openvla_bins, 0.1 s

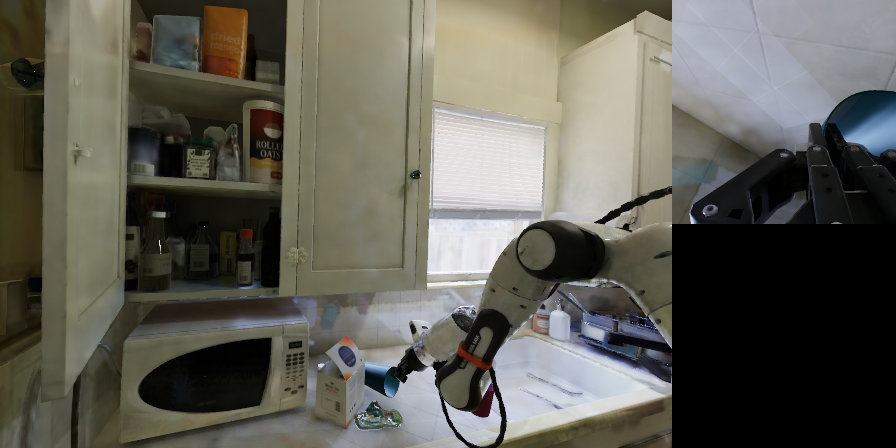R 195 491 884, -39 71 59, -56 33 -76, 8. Camera 743, 3 -100 -1

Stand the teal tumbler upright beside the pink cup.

133 120 127 127 122 115 1
